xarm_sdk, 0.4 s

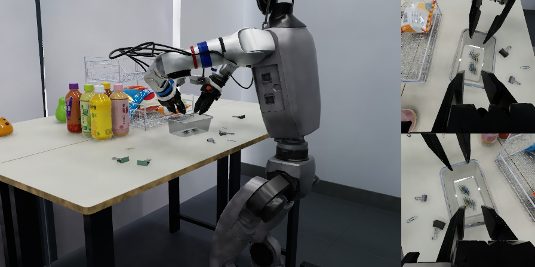R 303 -50 66, 25 55 -80, 90 -43 -1, 31. L 314 40 79, 4 -68 -73, -100 -6 0, 31. Camera -522 1077 351, 57 -78 -25, -81 -59 0
right.set_servo_cartesian([303.4, -49.5, 66.4, -179.1, -37.3, 63.8])
right.set_gripper_position(321)
left.set_servo_cartesian([314.4, 40.2, 78.6, -179.7, -43.0, -86.9])
left.set_gripper_position(318)

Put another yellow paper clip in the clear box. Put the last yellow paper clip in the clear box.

right.set_servo_cartesian([288.0, -75.6, 80.5, -179.2, -33.0, 83.3])
right.set_gripper_position(324)
left.set_servo_cartesian([317.7, 94.8, 88.3, -180.5, -32.4, -88.5])
left.set_gripper_position(323)
